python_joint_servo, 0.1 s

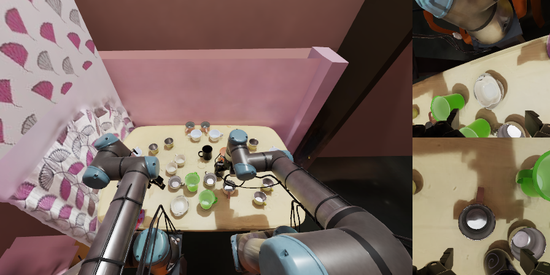R joints 96 -103 133 -122 -88 7, 337 -69 120, 4 5 -100, 1 100 5, 88. L joints 92 -119 131 -92 -115 22, 231 274 197, -15 -43 -89, 28 85 -45, 87. Camera -129 47 932, 67 0 -74, -1 -100 -1
right.servo_j([1.683, -1.794, 2.318, -2.133, -1.533, 0.120])
right.gripper.move(0.088)
left.servo_j([1.600, -2.078, 2.293, -1.609, -2.015, 0.388])
left.gripper.move(0.087)

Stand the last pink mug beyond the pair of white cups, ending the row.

right.servo_j([1.801, -1.741, 2.368, -2.195, -1.577, 0.235])
